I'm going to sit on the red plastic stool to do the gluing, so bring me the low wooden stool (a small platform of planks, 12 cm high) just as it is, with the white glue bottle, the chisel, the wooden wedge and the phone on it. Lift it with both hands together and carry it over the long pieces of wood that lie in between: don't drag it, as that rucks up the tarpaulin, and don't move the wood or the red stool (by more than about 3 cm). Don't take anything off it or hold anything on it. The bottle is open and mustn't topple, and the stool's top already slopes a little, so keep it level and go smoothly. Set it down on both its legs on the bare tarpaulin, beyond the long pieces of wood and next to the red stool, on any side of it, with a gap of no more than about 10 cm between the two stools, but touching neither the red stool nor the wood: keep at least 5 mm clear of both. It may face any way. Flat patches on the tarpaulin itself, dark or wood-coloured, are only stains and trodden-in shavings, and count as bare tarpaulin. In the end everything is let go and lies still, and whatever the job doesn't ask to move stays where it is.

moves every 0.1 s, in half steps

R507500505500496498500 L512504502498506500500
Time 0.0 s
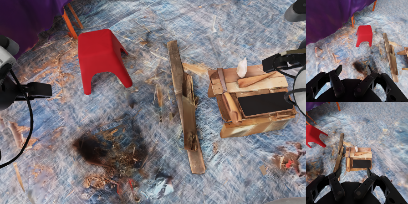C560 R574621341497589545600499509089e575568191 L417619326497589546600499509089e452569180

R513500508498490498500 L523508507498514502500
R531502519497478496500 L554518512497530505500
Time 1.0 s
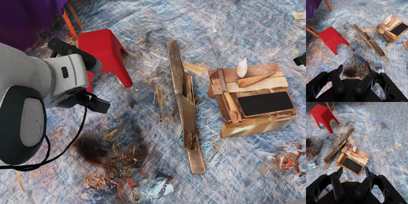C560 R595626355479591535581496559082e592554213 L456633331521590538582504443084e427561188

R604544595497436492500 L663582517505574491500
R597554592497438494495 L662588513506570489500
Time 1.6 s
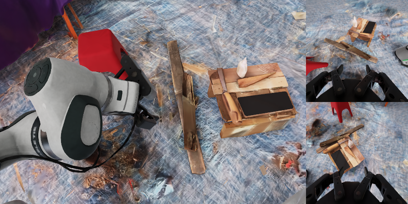C560 R612643372465591522548497587074e602548246 L492651330547584526546502411082e412548219

R551546553500464498500 L587570511505530493500
R544546548500464500500 L579564516505526495500
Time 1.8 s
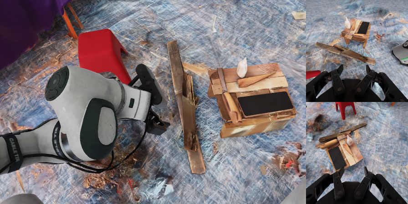C560 R615648375463591519542498591074e603548254 L498657329551583523539501408082e411546229

R540560546503462504500 L580558520507524493500
R538584547502456512500 L592562520508526489500
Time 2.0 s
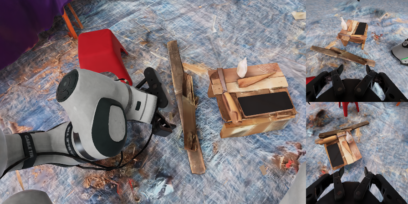C560 R619653378463592515532497595074e606550261 L505662329555581520532501405082e412545241

R531610544501454518500 L598572517506526487500
R523628541502452524500 L600578517506526487500e516542708
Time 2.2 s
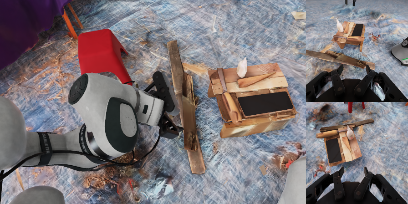C560 R621660380461592510521499598074e613555267 L511666330559579517527501404082e412546254

R514636538502456528500 L606584516506524485500e501578727
R508638537503460530500 L611590513505524483500e489616741
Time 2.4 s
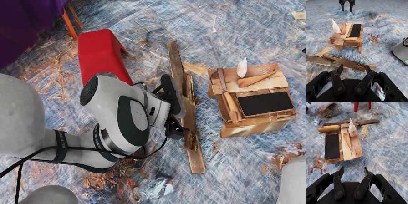C560 R622668381457590506513500599074e620561270 L515670331561578516523502403082e413548263

R505624532502468528500 L615596509503524479500e477650740
R502608528502472524500 L617602500498522476500e469678731
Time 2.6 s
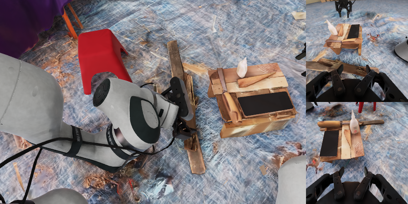C560 R621680383449586501503500600074e630573275 L523676332564576514516505401082e413556280

R503586522501476518500 L604596494494518475500e468682697
R505568517500480514500 L592580496492514473500
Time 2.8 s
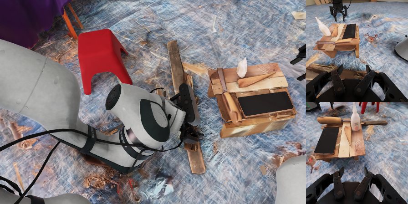C560 R621687384445584499498501600074e634580278 L530684331567573510511503401082e412566293

R506548515500484510500 L569556503492508477500
R508534513501488506500 L550540512495504483500
